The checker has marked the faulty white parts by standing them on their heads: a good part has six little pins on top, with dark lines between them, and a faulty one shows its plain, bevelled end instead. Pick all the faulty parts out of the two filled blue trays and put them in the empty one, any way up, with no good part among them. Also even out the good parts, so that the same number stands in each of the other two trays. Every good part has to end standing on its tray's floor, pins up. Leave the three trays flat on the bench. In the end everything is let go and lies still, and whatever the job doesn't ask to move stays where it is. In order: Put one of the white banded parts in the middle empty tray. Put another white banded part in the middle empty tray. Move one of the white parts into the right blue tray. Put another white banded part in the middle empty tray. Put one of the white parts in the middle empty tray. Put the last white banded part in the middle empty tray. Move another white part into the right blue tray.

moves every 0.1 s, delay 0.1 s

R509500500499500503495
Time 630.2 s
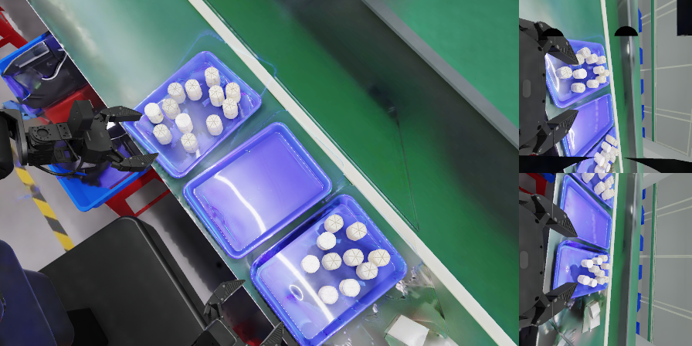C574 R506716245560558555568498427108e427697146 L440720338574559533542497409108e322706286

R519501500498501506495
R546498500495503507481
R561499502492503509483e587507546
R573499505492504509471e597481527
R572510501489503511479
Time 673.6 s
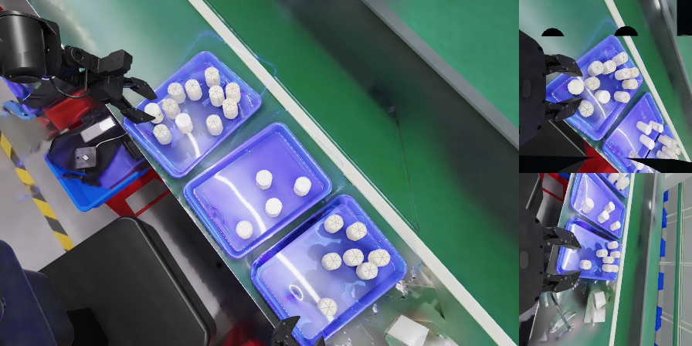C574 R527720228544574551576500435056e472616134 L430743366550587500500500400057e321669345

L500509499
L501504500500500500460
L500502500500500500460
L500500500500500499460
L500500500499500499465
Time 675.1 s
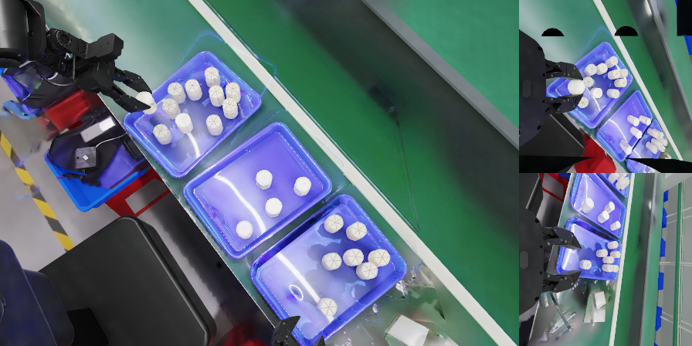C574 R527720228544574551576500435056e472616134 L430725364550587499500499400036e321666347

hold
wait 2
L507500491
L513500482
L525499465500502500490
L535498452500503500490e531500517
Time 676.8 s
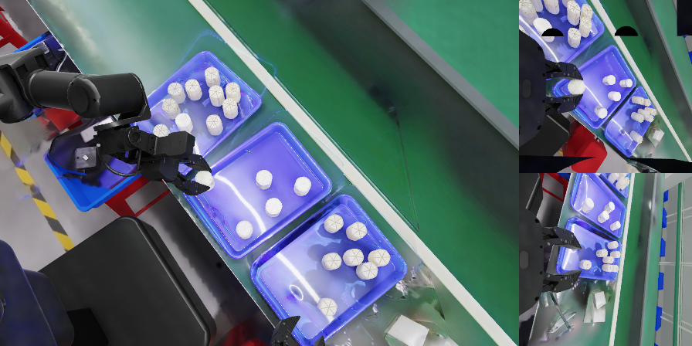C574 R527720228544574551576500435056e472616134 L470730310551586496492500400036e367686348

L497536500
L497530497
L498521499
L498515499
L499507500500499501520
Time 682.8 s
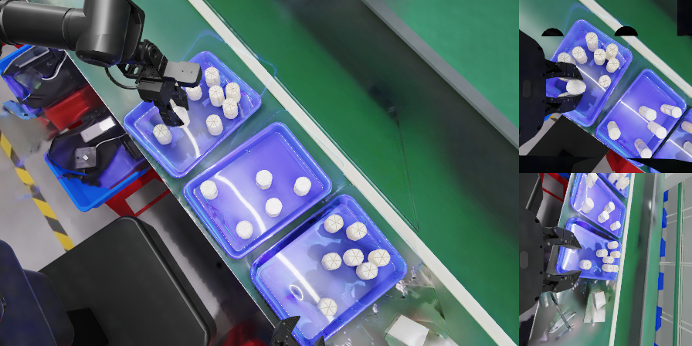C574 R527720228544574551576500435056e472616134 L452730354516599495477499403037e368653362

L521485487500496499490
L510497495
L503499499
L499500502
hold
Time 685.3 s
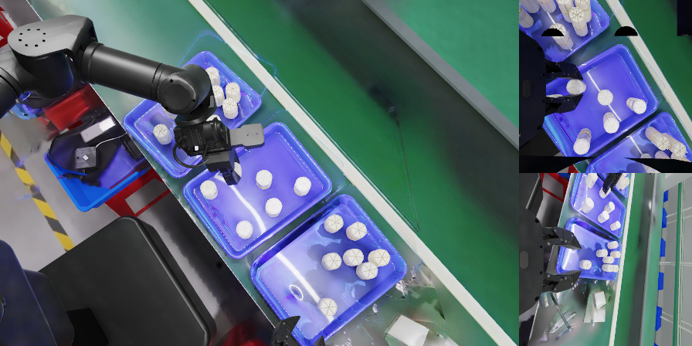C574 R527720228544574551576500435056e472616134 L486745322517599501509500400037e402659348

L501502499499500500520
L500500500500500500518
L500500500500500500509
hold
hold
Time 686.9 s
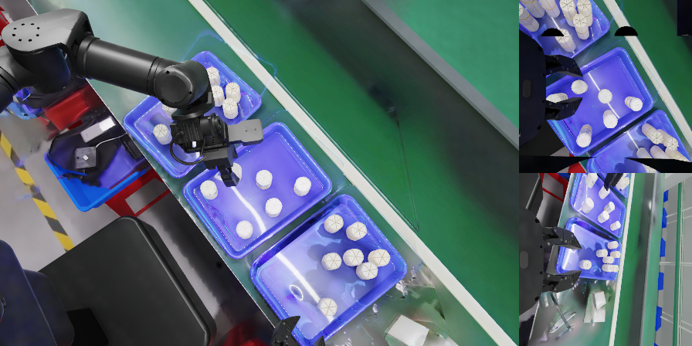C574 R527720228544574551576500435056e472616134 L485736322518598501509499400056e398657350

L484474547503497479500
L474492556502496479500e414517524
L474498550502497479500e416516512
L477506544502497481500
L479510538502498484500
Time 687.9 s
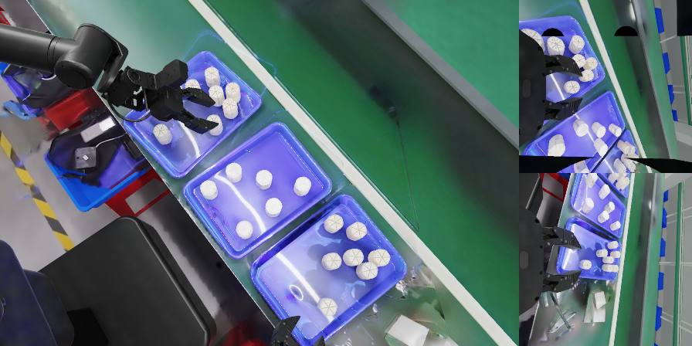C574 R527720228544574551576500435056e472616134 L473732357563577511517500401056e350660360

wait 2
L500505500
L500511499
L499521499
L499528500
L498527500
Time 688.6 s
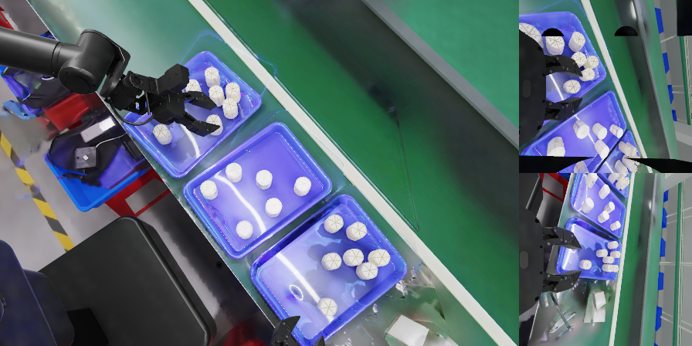C574 R527720228544574551576500435056e472616134 L473737356564576511517500401056e350661360

L498523500
L499515500
L499510500
L500504501499500500460
L500502501500500500460
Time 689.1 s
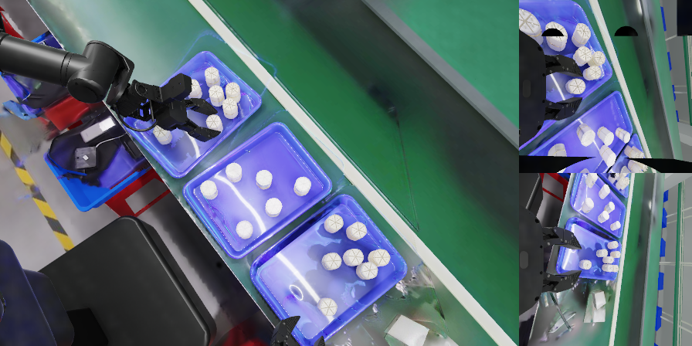C574 R527720228544574551576500435056e472616134 L473745356564577510517499401052e352664359

L500501501500500500460
L500501500500500500464
L500501500500500500464
L500501501500500500464
L499494501
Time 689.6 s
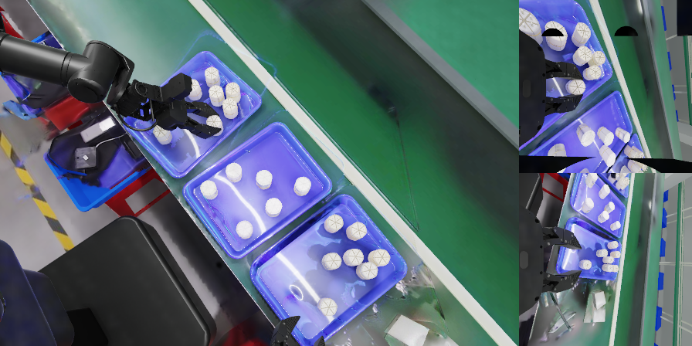C574 R527720228544574551576500435056e472616134 L473745356564576510517499401037e352664359

L499487500
L501470500
L503456500
L509450490501502499490
L513451478501505499490
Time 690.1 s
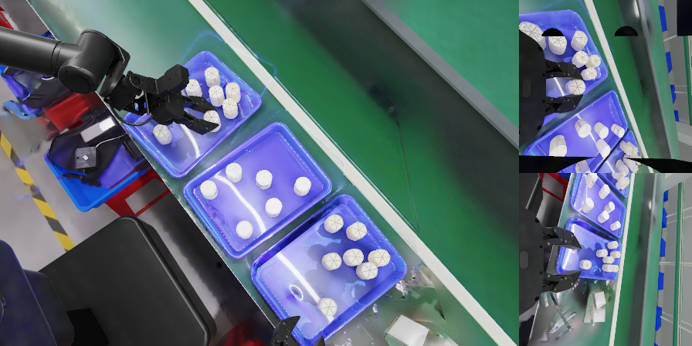C574 R527720228544574551576500435056e472616134 L472734355563577510517499401037e351661360

L514468473501506498490e510502501
L513484478501504498490e510508499
L505498486
L502498495
hold
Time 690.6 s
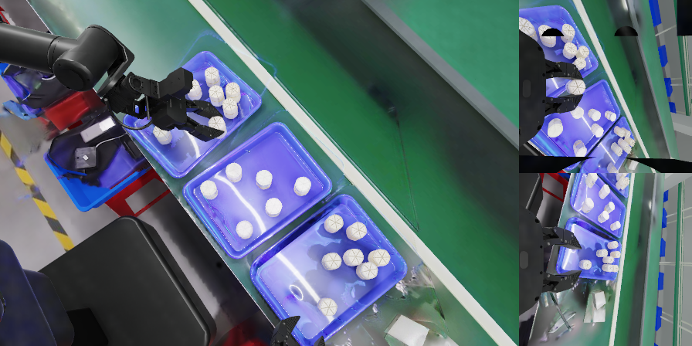C574 R527720228544574551576500435056e472616134 L477724346564576506511499401037e354661360

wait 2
L504499490500502500490
L508499479500503500490
L518499457500507500490
L524499444500509500490
L527499435499510500490
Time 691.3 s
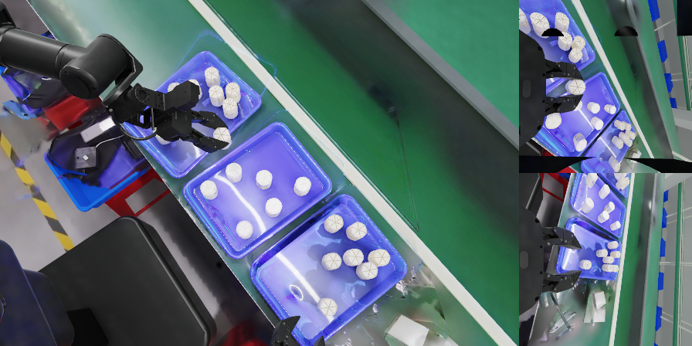C574 R527720228544574551576500435056e472616134 L482724335564577503505500400037e361664359

L526499437500510500490
L526499437500510500490e544522483
L527499438500510500490e544522479
L528499437499510500490
L527500439499510500490
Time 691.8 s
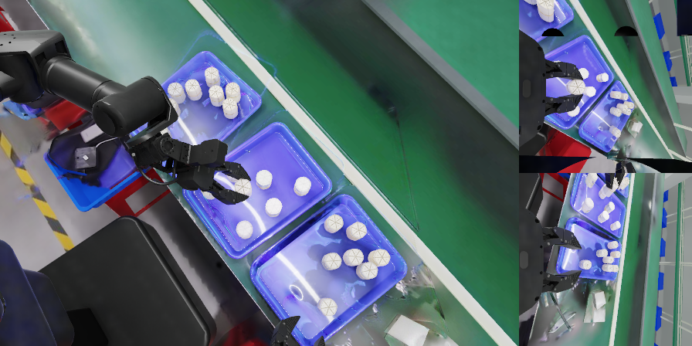C574 R527720228544574551576500435056e472616134 L495724301563577491486499401037e383673352

L527500439500510500490
L527500439500510500490
L527500438500509500490e543508463
L526501439501509500490e541506460
L521512448500509500490
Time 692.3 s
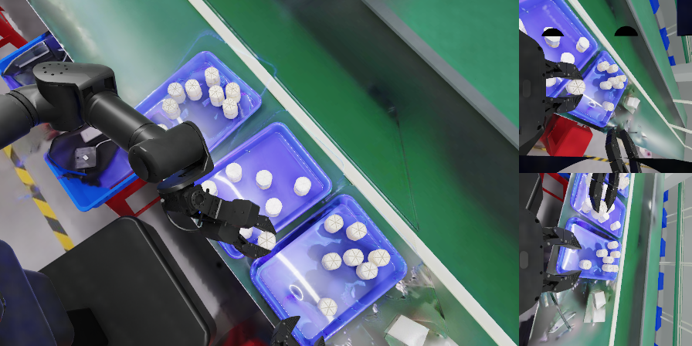C574 R527720228544574551576500435056e472616134 L508723269561577480469499405037e405676337

L516524462500508500490
L508537483500506501490
L502541493500506501490
L499539503
L498532502
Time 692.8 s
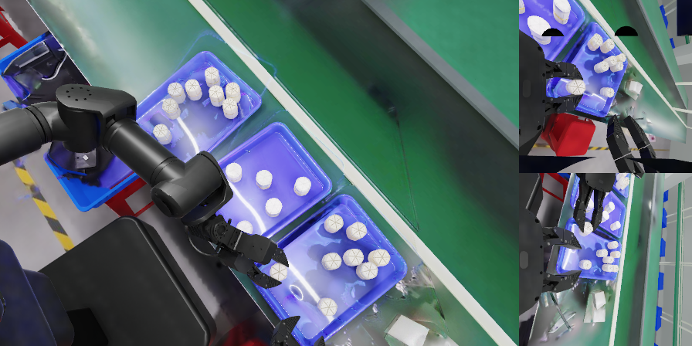C574 R527720228544574551576500435056e472616134 L514737256558576472457499410037e412678327

L499521500
L499515500
L500506499500500500520
L500503499500500500520
L500501499500500500518
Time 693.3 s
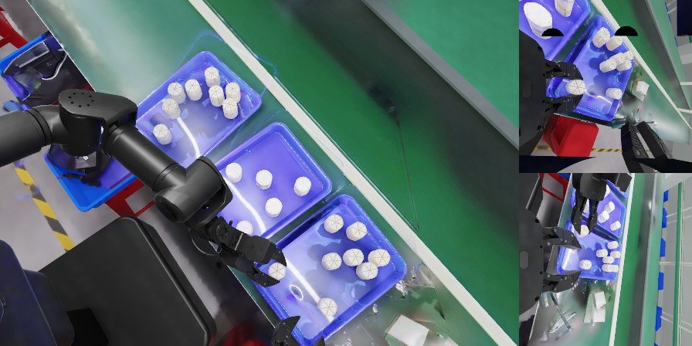C574 R527720228544574551576500435056e472616134 L514745257558577472457499410042e411681326

L500501499500500500509
hold
hold
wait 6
L500491500
L500482500
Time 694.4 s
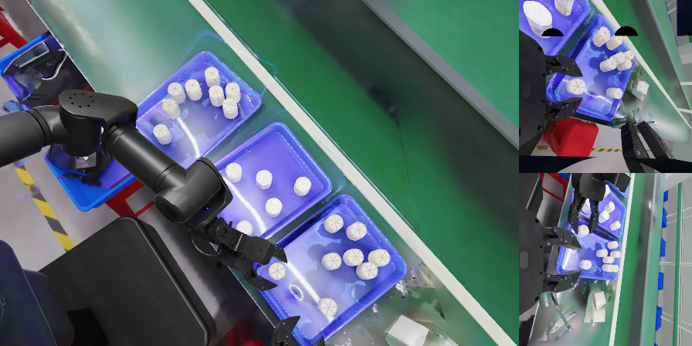C574 R527720228544574551576500435056e472616134 L513745256558577472457499410055e411681327

L500460501
L499446503499499499500
L488444513499499496500
L474451523499499496500
L461471534499498497500
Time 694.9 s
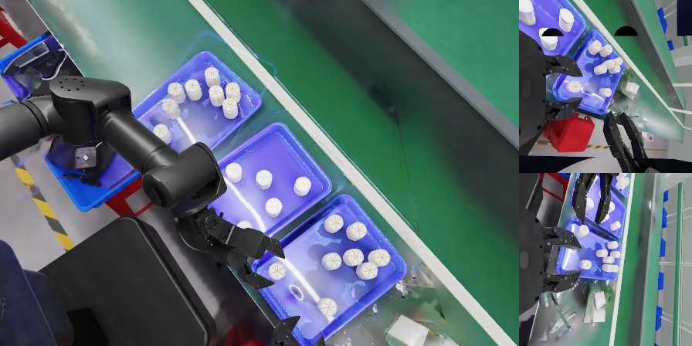C574 R527720228544574551576500435056e472616134 L509725260559576472459499409055e408676333

L455484535499499496500
L449497537499499497500
L449497535498499497500e435507527
L449498536498499497500e431503523
L448498536498499497500
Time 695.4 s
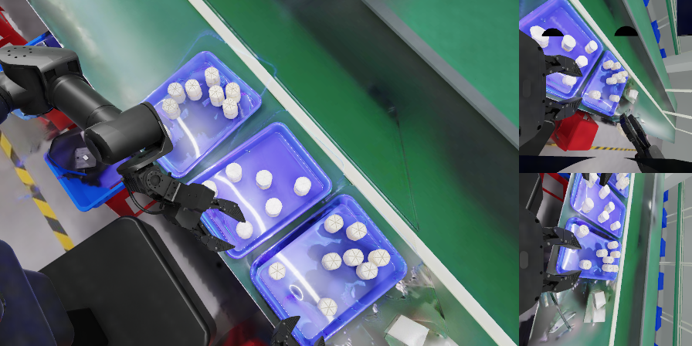C574 R527720228544574551576500435056e472616134 L486720279564572473462499408055e381676350

L449498536499498497500
L448499536499498497500
L454500532
L459500528499499499500
L472499518
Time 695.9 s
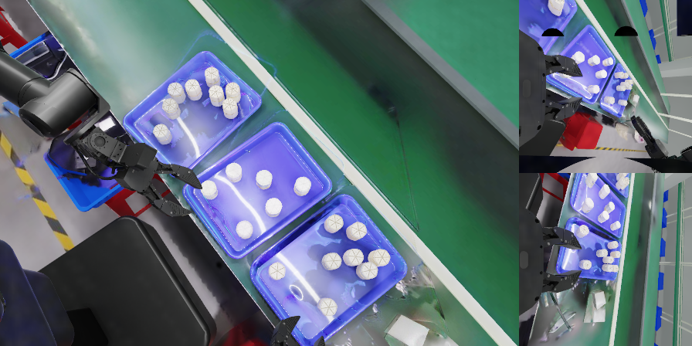C574 R527720228544574551576500435056e472616134 L462719298569568474465499406055e347666357

L480501512500500499500
L491499504
L495501500
L498500497
L499500498
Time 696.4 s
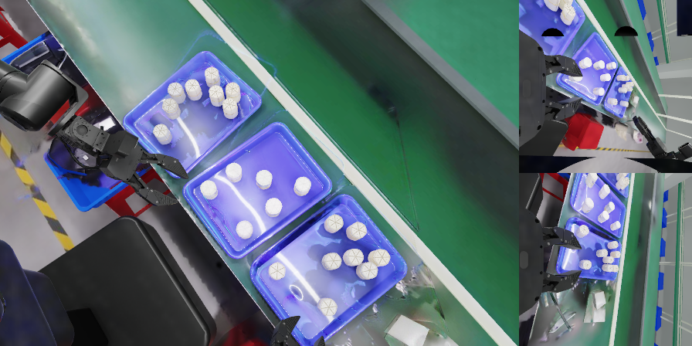C574 R527720228544574551576500435056e472616134 L456719303570567474465500406055e336658357

hold
hold
hold
hold
hold
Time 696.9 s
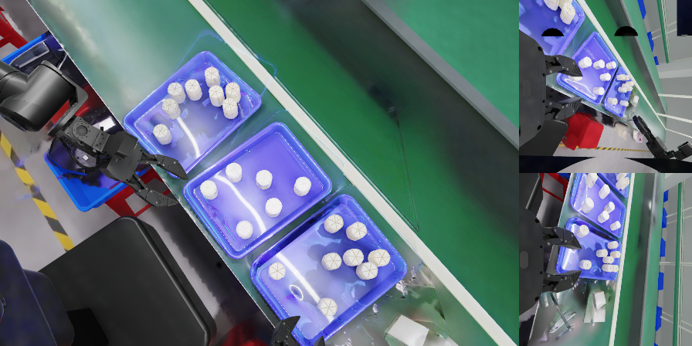C574 R527720228544574551576500435056e472616134 L456719303570567473465499406055e336658357

hold
hold
hold
hold
hold
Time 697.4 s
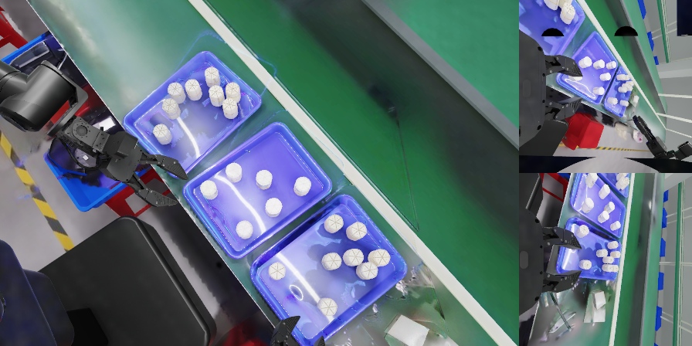C574 R527720228544574551576500435056e472616134 L456719302570567473465499406055e336658357

hold
hold
hold
hold
hold
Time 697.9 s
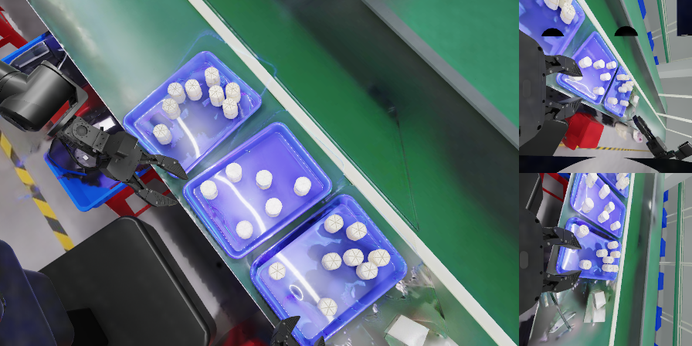C574 R527720228544574551576500435056e472616134 L456719302570567473465499406055e336658357

done
